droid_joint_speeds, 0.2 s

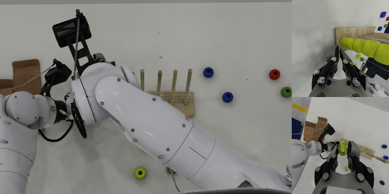R joints -19 -105 38 -57 -63 35 70, 564 129 244, 56 18 -81, 31 -95 0, 27. L joints 30 -81 -79 -22 39 -22 -62, 544 159 18, 21 -64 -74, -7 -77 64, 0. Camera 190 40 1052, 35 -3 -94, -8 -100 0

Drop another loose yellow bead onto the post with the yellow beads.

[0.01, -0.01, 0.01, 0.02, 0.00, 0.00, -0.01, 0.86, 0.00, 0.00, 0.00, 0.00, 0.00, 0.00, 0.00, 1.00]
